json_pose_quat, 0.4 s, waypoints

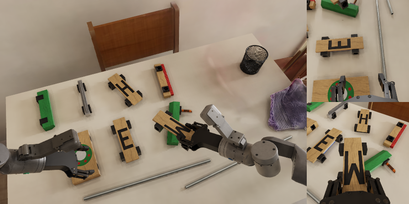R 388 -180 114, 72 48 -51, 55 -83 -1, 46. L 396 130 124, 2 -69 -73, -100 -2 -1, 69. Camera 121 20 811, 50 -18 -85, -33 -94 0
{"right": {"position": [0.388, -0.180, 0.114], "rotation": [0.145, -0.831, -0.249, -0.475], "gripper": 0.046}, "left": {"position": [0.396, 0.130, 0.124], "rotation": [0.256, 0.661, -0.652, 0.268], "gripper": 0.069}}

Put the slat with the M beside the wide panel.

{"right": {"position": [0.398, -0.108, 0.136], "rotation": [0.254, -0.745, -0.441, -0.431], "gripper": 0.000}, "left": {"position": [0.402, 0.073, 0.165], "rotation": [0.258, 0.659, -0.657, 0.259], "gripper": 0.070}}
